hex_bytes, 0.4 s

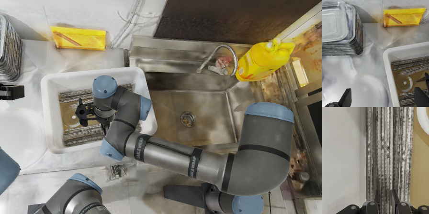R 13 908 209, 6 98 -21, -24 21 95, 19. L -252 539 204, -5 88 47, 100 1 9, 88. Camera 955, 26 91 33, 96 -28 0

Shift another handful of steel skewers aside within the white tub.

7F7809829800800800FFF800800800800800800000
